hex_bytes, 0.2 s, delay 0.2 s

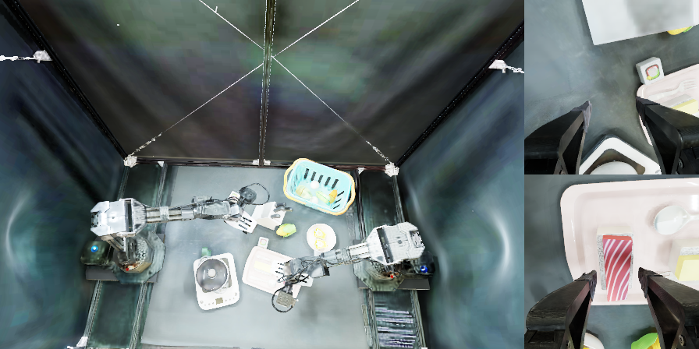R 134 1216 152, 0 100 -1, -94 0 34, 41. L -45 1144 325, 25 97 6, 83 -18 -52, 45. Camera 1258, 2 90 43, 100 -3 0

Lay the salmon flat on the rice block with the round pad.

83D77B7198008008005AD8008008008008008004A5
